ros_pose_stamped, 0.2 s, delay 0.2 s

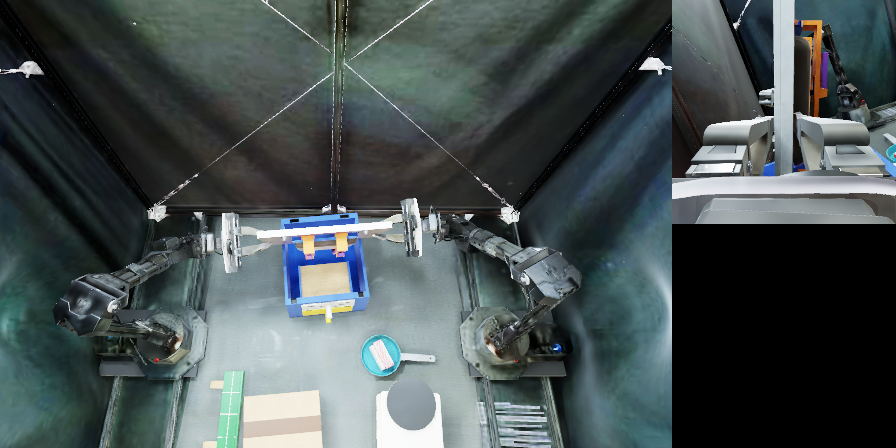R 231 -106 290, -18 96 22, -94 -9 -34, 15. L 204 169 290, 2 -98 21, -93 -9 -35, 15. Camera -223 18 1238, 45 -2 -90, 0 -100 2
right_pose: {position: {x: 0.2308, y: -0.1062, z: 0.2898}, orientation: {x: -0.544, y: 0.309, z: 0.501, w: 0.598}}
right_gripper: {position: 0.0151}
left_pose: {position: {x: 0.2044, y: 0.1691, z: 0.2895}, orientation: {x: 0.360, y: -0.513, z: 0.645, w: 0.437}}
left_gripper: {position: 0.0149}

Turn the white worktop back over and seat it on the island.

right_pose: {position: {x: 0.2335, y: -0.1066, z: 0.2821}, orientation: {x: -0.607, y: 0.196, z: 0.415, w: 0.648}}
right_gripper: {position: 0.0000}
left_pose: {position: {x: 0.2048, y: 0.1691, z: 0.2819}, orientation: {x: 0.251, y: -0.584, z: 0.690, w: 0.344}}
left_gripper: {position: 0.0000}
